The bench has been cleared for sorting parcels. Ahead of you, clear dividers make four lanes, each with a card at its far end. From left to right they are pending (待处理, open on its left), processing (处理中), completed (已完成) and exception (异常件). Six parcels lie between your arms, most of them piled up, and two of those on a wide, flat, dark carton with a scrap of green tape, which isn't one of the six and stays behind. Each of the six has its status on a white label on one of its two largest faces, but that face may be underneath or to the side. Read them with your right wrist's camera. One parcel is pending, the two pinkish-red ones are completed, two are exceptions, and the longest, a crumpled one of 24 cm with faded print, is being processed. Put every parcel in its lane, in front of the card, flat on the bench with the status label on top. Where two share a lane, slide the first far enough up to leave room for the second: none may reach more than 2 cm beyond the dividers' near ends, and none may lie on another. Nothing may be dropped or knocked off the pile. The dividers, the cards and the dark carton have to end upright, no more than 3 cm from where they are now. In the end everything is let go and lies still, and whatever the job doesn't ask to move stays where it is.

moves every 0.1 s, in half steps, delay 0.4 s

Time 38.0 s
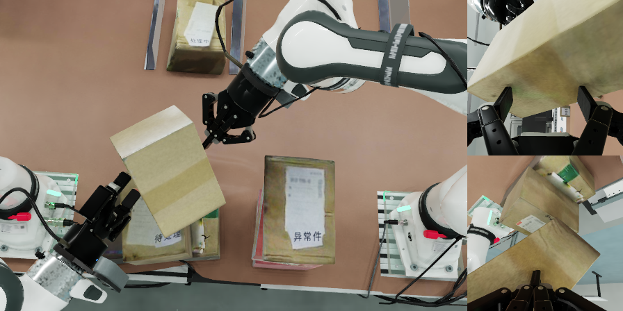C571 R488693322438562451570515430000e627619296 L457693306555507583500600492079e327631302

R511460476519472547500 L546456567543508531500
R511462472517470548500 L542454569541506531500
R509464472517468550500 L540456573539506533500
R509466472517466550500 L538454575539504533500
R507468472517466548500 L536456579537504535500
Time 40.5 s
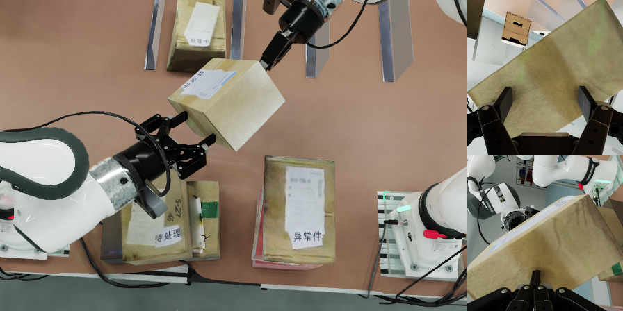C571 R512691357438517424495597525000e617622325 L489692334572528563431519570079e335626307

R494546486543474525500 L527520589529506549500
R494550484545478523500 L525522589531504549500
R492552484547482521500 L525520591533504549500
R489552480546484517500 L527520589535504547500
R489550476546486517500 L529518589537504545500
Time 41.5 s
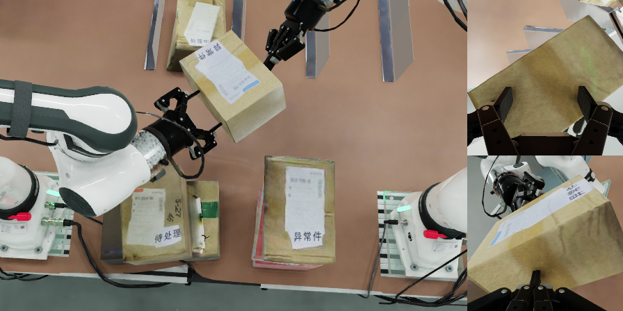C571 R520709370444542429463564567000e615624330 L491712352556548568448457573079e354620310

R481516449520494503500 L539478551524508513500
R479512449518494503500 L541474547524508511500
R477508449514494504500 L541468543522506509500
R474508447512492504500 L541466541520506505500
R472508447508492502500 L543464537518506503500
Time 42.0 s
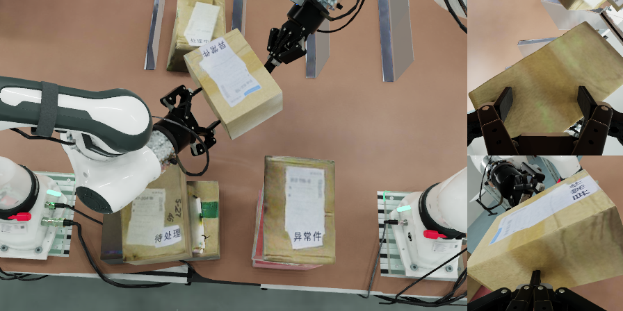C571 R521715372442550435461553575000e616623327 L490718355552548570454446571079e360619311

R473508449508492502500 L543462537518506501500
R470504447506492502500 L543458535516506502500
R470500447504492502500 L543456533516506500500
R470496445502492502500 L543452531516506498500
R470494445502492502500 L543450531516506498500
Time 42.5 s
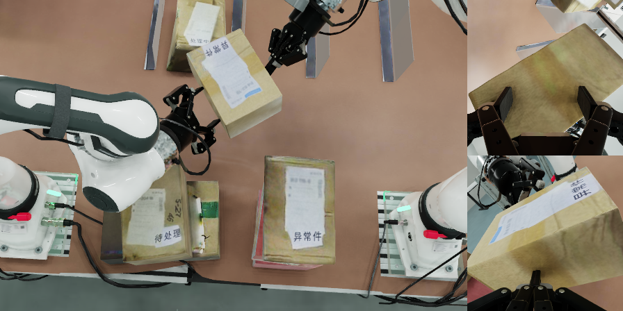C571 R521718373442553439462549579000e617622326 L490721357551548572457442569079e363619311

R468494445502492502500 L543450529514504498500
R468494445502492502500 L543448529514504498500
R468494445502492502500 L543448529514504498500
R468494445502492502500 L543448529514504498500
R478496447502496500500 L547454531510504500500
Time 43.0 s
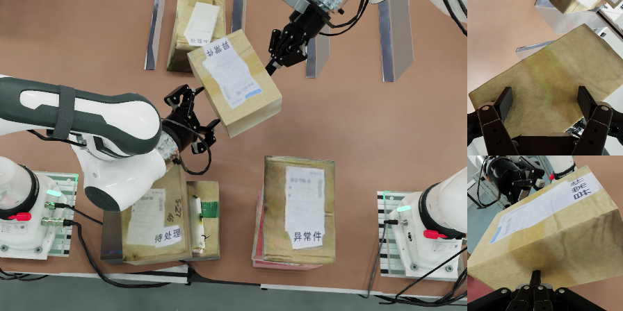C571 R521719374442554439462548579000e617622325 L490722358550548572458441569079e365619312

R489498450502500500500 L553458531506506504500
R503500448500506498500 L569464534502506508500
R517500448498512496500 L581466538496508510500
R533500447496516496500 L599470539492510510500
R542500445494520494500 L611474541490512510500
R554500442492522494500 L623478540490514508500
R560500440490524494500 L633480538492518506500
R538496441492518496500 L615478533496516504500
R540496437492516496500 L619478529498518502500
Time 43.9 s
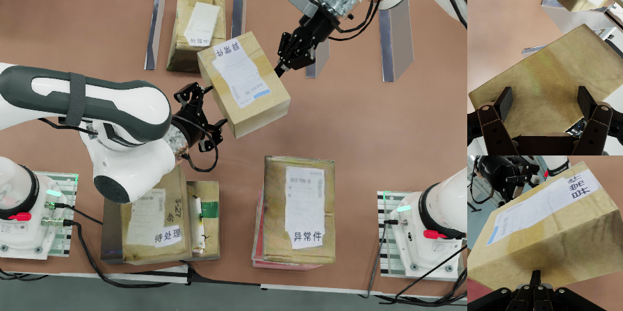C571 R529722373439555443469550581000e620621322 L497723359550555567463443574079e370619314

R542496435490516496500 L623476525498520500500
R530492437492510496500 L615470523500518498500
R538492437490512496500 L625468520500522496500
R546494435490512496500 L633468518500524492500
R532490437490510498500 L621466517500522492500
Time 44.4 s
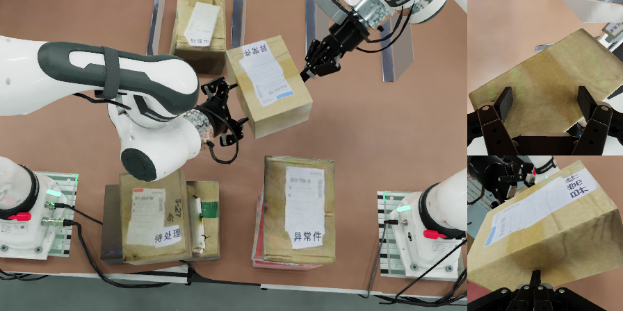C571 R544725372433555449483555582000e627619315 L510727361552562559471448580079e382620318

R538492435490510498500 L630466514500524490500
R546492433488512498500 L638468512500526488500
R530488435490508500500 L624462512502524490500
R536488435488510502500 L632464508502526488500
R540490433488510502500 L638466506502526486500
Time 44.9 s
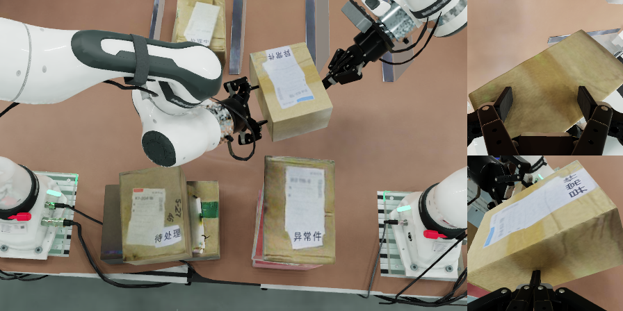C571 R558729369430555454494559580000e632618308 L523730361557565550477454586079e393623322

R526486437488506502500 L624462504502524486500
R532488437490508504500 L632466502500524486500
R536490437490510504500 L640468500500526484500
R522488441490508506500 L626464500502522486500
R528492443492508506500 L632468500502524486500
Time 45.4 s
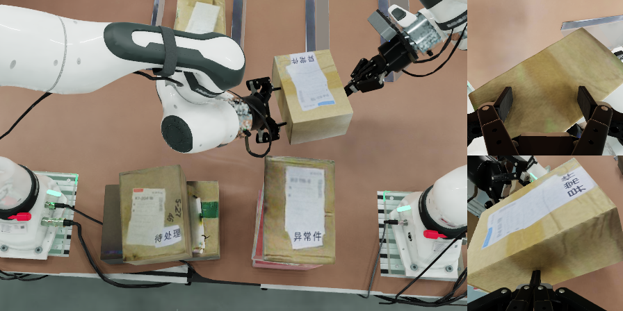C571 R570732366427554458502562578000e635618302 L535732360563566542485458589079e402627326

R532498445492510508500 L638472498502524486500
R519494447494506508500 L626468498504522486500
R523502451496508510500 L630472502506522486500
R527508455500508510500 L634478504508524488500
R515504458500506510500 L622472505510522488500
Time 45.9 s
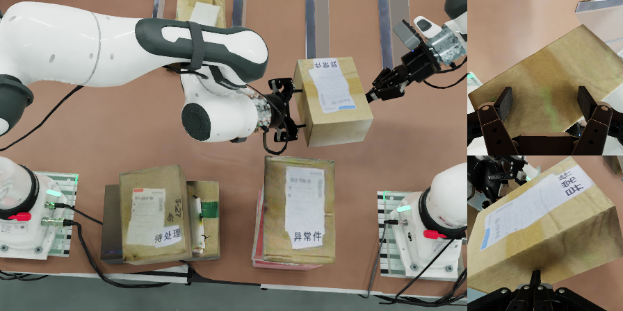C571 R585736363424554464512566575000e637618298 L549736360568565533492462592079e413635331

R517514469504508512500 L626482510514520490500
R517524479510510512500 L629490516518516491500
R501518478508506512500 L612484513518514491500
R498530488512506510500 L611494519522510491500
R494542498514504510500 L611504523526508493500
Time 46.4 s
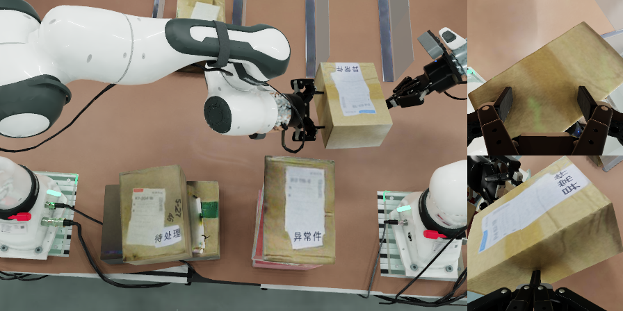C571 R596740362421554471518565573000e638619297 L560740362571564530498460592079e422642334

R482534495512500510500 L598492515524508493500
R476546501512500512500 L593500517526506493500
R468556507512500514500 L587504522526504493500
R460546503510498514500 L579492518524504491500
R456548499506496512500 L574494514522504491500
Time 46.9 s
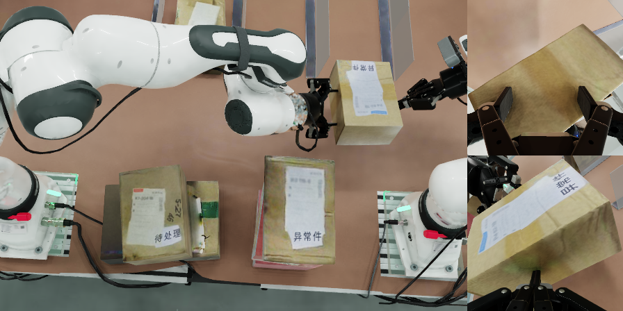C571 R606748366420558483525557578000e639619300 L570748367570563534501452588079e430652337

R452544499504494512500 L570490514518504489500
R448540499504492512500 L568484514516504490500
R444534494500492512500 L566480508514504488500
R442528490498490512500 L564474504512506488500
R440522484498490512500 L564468500510506486500
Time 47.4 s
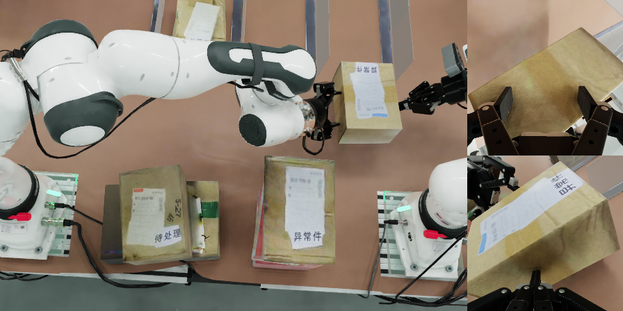C571 R609759371420559492528549582000e639619313 L573760372567561542501444583079e436661337

R439516482498490512500 L562462498510506486500
R437506480498490512500 L562454496508506486500
R437502480498492514500 L562450494508506486500
R437500478498492514500 L562450494508506486500
R435500478498492514500 L560452492508506486500
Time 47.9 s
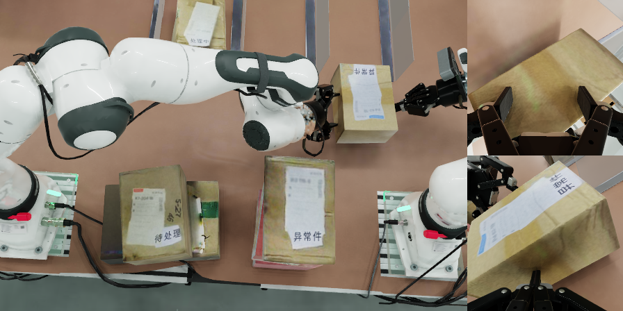C571 R610766373420559493528548583000e637621324 L574767374566561543501442581079e438666338

R435500478498492514500 L560452492508506486500
R435496478498492514500 L560448492508506486500
R435490478498490514500 L560444492508506486500
R433486476498490514500 L560440492508506486500
R433484476498490514500 L558438492508506484500
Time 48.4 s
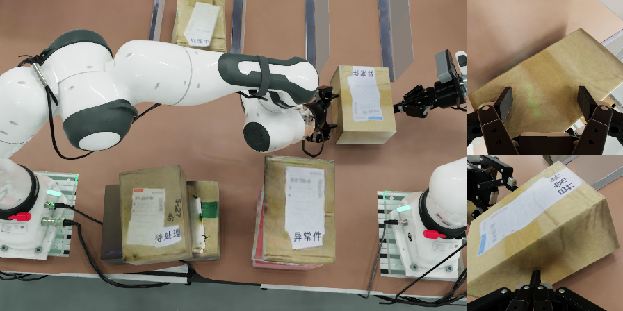C571 R610769373419559493528548583000e637622328 L574769375566561543501442581079e439668338

R433484476498490514500 L558436490508506486500
R433484476498490514500 L558436490508506486500
R433484476498490514500 L558436490508506486500
R433484476498490514500 L558436490508506486500
R431478482496496514500 L558436498508512486500
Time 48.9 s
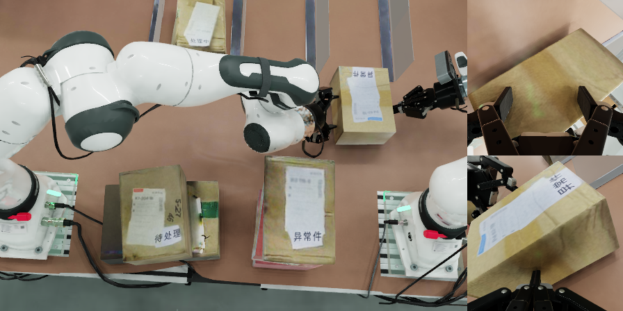C571 R610770373420559493528548583000e637622329 L574770375566561543501442581079e439668338

R430474488496500514500 L558434504506516486500
R430472502496500514500 L561434518506518488500
R428472516494500514500 L561434530504518488500
R429474532494498512500 L563436542504516488500
R427478544494494514500 L564438552504514488500
R427490538494492514500 L561450546504512488500
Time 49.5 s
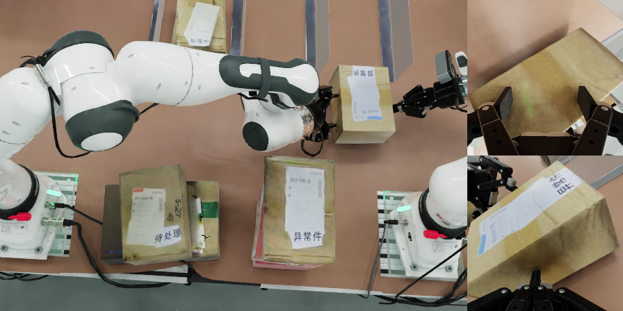C571 R610769374419559495530548583000e636623330 L574769376567561543502441581079e439669339

R425502528494490516500 L561460536504512488500
R428514508492490514500 L558470516504510488500
R432518494494490514500 L556476500506508488500
R434518484496490514500 L554474492508508490500
R435512482496490514500 L552470491506508490500
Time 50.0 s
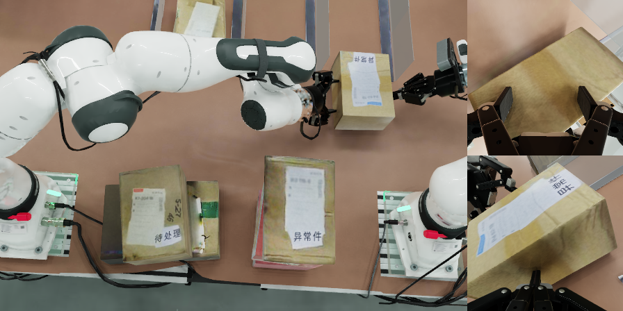C571 R611768385419559499533546583000e636624333 L575769388569560541503442581079e439673343

R435504482498492514500 L552464491506506488500
R438500484498492514500 L550460491506506488500
R438498484498492512500 L548460493506506488500
R440498484500492512500 L546462493504506488500
R442502484500492512500 L544468493504504490500
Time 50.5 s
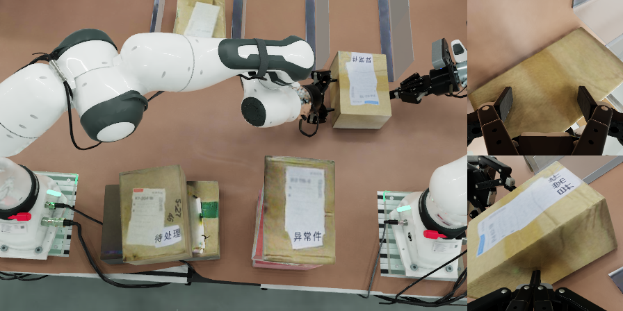C571 R611775386420560497533548581000e634627341 L575775389568561540504442581079e440678345

R442502484500492512500 L544468493504504490500
R442502484498492512500 L544468493504504490500
R442502484498492510500 L544468493504504490500
R442502484498492510500 L544468493504504490500
R442502484498492510500 L544468493504504490500
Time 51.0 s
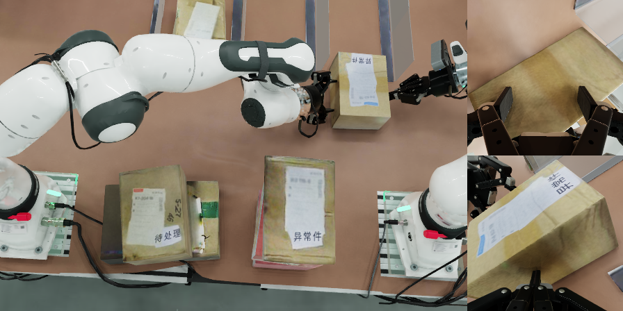C571 R611775386419559498532547582000e634628342 L575775389569561540504442581079e440678345

R442502484498492510500 L544468493504504490500
R442502484498492510500 L544468493504504490500
R442502484498492510500 L544468493504504490500
R442502484498492510500 L544468493504504490500
R456502487498494508500 L534476493504504492500
R472500493498496504500 L522484495502502494500
R486500496500498502500 L510492498502502498500
R500500500500500500500 L500502498500500500500
R508480500 L492496500
R518460497498500498500 L484486502
R524434495488502488500 L472466507
R530412491477502481500 L460450509
R520408493473506473540 L454438511
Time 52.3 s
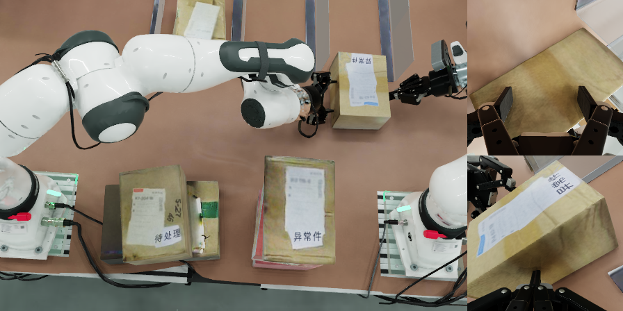C571 R612775387419559498533547582000e634627340 L575777389568561540505442581079e440678345

R508418496473506467540 L450430513
R496442490473508461540 L450428511
R487462482471508459540 L450432509
R481478475471508457540 L452438507
R481486473473508455531 L454442505
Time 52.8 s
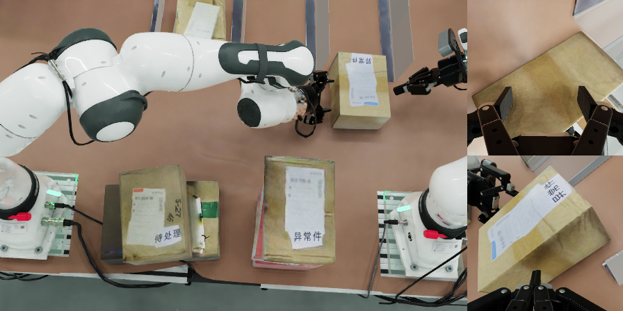C571 R616763389427567489541556572021e635623330 L572773390569560540504441581079e439674345

R483490470477508455518 L458444505
R483488470479508453505 L460446503
R483486468481510453500 L462446503
R483486468485510452500 L462446503
R483484466489512450500 L464444503
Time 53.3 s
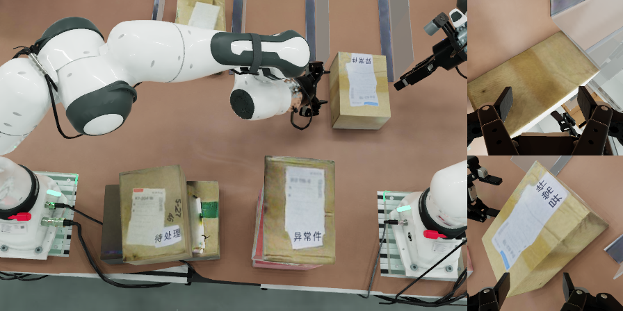C571 R613759387445581477560557556071e634620319 L568765392569560541503441581079e436667345

R483482462491512450500 L464444505
R483482458495512448500 L464444505
R483480454499510448500 L466446503
R483480450501510448500 L466448503
R482478446503510450500 L468450503
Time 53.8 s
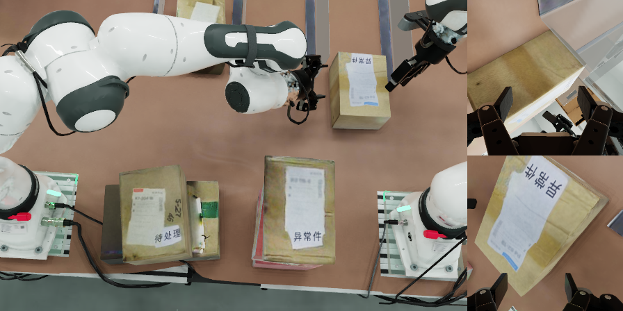C571 R609757384466589468578545544071e632619314 L566760393569560541503441581079e434662345

R484480440507510450500 L468452501
R488482438509510450500 L468452501
R488486436513510450500 L470454501
R490490436515510450500 L470454501
R490500436519512449500 L472456499
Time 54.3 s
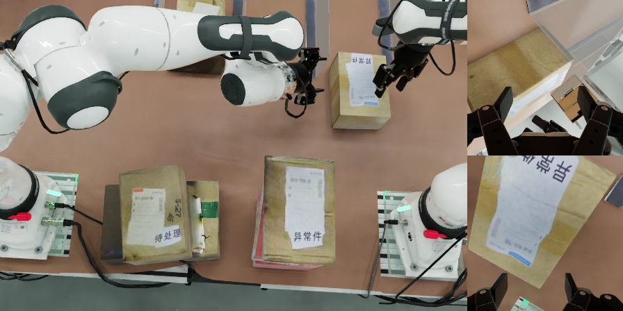C571 R604755378493594467592519535071e629618308 L564754395569559541503441581079e432659344

R492510436523512451500 L472458499
R492530436529512455500 L472460497
R492546438535512459500 L474462497
R495564450541512469500 L474464495
R493578460543512477500 L476466495
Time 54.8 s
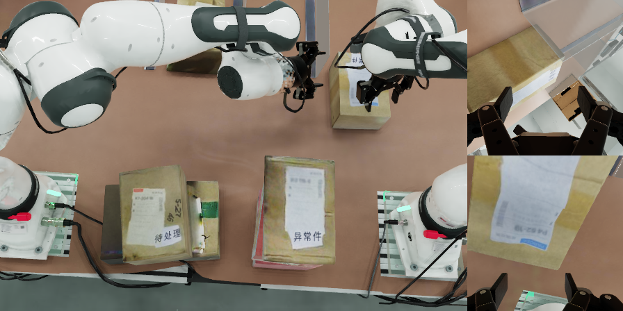C571 R597756366522593472596484525071e626618302 L562749397569560541503442581079e430656344

R497574472536508485500 L478470493
R495582480536508491500 L478472493
R490590486538508497500 L478472493
R492572490528506499500 L480474493
R492550500522506501500 L480474493
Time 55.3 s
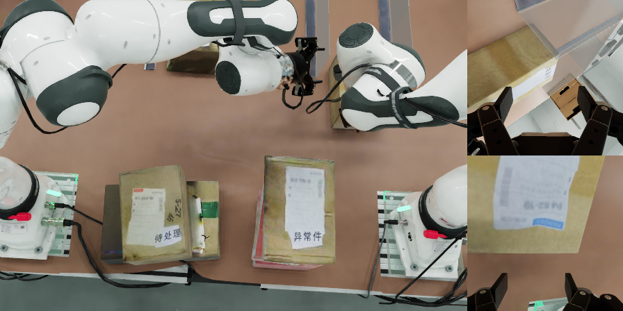C571 R594765357537592488593464510071e622619301 L562747397569560541503442581079e429654344

R495528518520504503500 L480476491
R497504538520502505500 L480476491
R499488546514500508500 L480476491
R502488566514496508500 L482478493
R505488590516492508500 L486484496
